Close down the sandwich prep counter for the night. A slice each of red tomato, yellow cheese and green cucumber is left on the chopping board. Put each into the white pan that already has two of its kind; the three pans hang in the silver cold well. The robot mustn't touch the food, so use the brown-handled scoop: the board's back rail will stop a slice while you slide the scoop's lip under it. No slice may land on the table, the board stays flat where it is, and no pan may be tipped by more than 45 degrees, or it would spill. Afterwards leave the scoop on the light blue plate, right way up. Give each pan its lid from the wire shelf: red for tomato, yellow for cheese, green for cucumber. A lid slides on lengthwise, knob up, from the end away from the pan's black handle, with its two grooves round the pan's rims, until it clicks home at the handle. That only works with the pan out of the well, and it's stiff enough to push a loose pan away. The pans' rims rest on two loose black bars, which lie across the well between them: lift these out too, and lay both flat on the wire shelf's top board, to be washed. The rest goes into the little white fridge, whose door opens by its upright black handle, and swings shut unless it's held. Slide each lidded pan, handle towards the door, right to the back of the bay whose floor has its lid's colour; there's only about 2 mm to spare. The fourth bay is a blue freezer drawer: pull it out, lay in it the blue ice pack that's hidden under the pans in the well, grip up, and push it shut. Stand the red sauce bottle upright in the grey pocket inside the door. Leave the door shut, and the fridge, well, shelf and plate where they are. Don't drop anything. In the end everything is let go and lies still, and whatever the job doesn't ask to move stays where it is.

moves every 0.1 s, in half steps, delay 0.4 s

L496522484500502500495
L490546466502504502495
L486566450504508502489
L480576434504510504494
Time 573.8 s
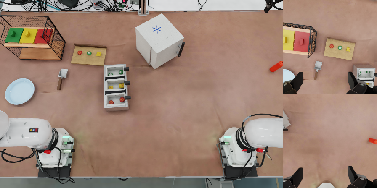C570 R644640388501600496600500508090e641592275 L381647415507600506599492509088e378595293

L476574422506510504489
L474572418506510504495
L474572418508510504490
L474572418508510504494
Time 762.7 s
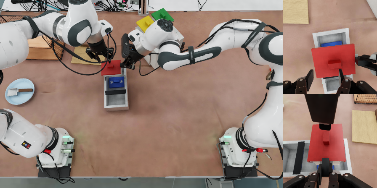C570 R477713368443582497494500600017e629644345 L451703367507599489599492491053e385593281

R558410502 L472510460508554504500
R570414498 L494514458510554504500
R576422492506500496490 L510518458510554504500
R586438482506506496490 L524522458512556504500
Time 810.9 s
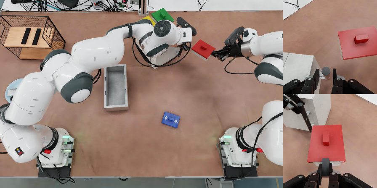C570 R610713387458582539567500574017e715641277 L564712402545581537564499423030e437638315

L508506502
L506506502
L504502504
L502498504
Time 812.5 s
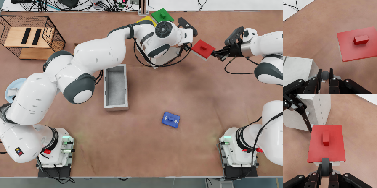C570 R610713387458582539567500574017e715641277 L566713403546580538563501422018e438641315

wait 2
L498500488
L498500476498500502490
L498500456496500504490
L498500436494500504490
L492500418494500506490
L488500406492500508490
L482500400492500508490
L476500400492500508490
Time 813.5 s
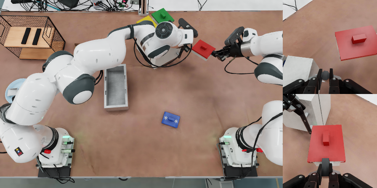C570 R610713387458582539567500574017e715641277 L566713401546581538562501422018e438639314

L468500400492500508490
L462500402492500508490
L454500404492500508490
L450500406492500508490
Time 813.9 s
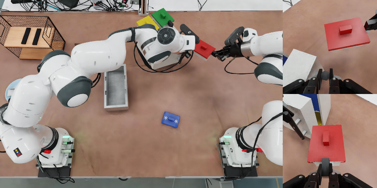C570 R610713387458582539567500574017e715641277 L566713390543583535562501421018e437633310

L442500410492500508490
L436500414492500506490
L430500418492500506490
L426500422492498508490
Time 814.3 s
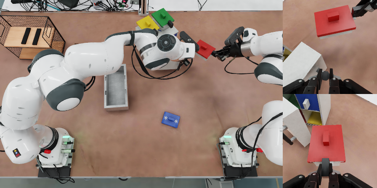C570 R610713387458582539567500574017e715641277 L562713377540586532561502420018e434625305

L418500426492498508490
L414500430492498508490
L410500436492500508490
L406500442492500508490
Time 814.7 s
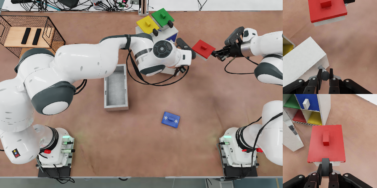C570 R610713387458582539567500574017e715641277 L555713367538588530560501420018e429617300

L402500450490500508490
L400500456490498508490
L398500464490498508490
L396500470490500508490
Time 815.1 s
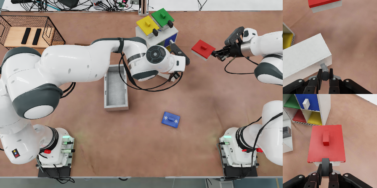C570 R610713387458582539567500574017e715641277 L545713358535590527559502419018e423610296

L394500478490500508490
L392500484490502508490
L394500492490500508490
L402500498490500508490
